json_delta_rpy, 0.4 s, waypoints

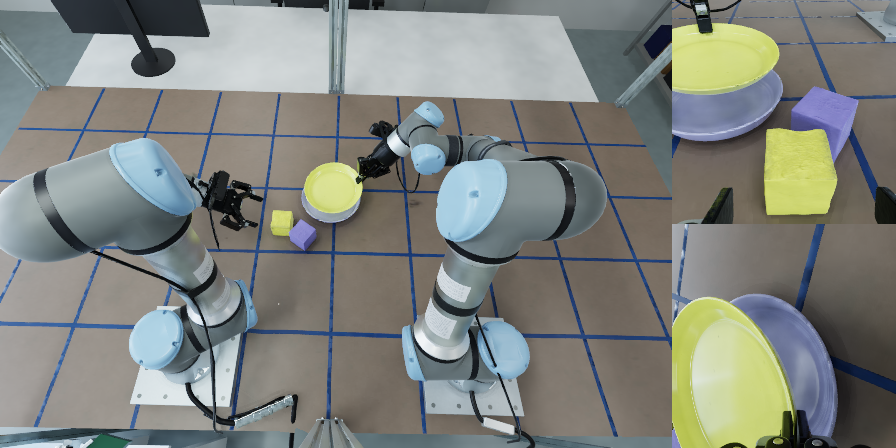R 525 -77 98, -14 54 -83, 21 -80 -56, 6. L 396 228 87, -4 -85 -53, -100 5 0, 88. Camera -113 1 996, 47 -1 -88, 2 -100 2

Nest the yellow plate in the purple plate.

{"right": {"position": {"x": -0.2, "y": 3.3, "z": -1.8}, "rotation": {"roll": 0.0, "pitch": 0.1, "yaw": 0.0}, "grip": 0.00}, "left": {"position": {"x": 0.0, "y": -0.1, "z": 0.0}}}
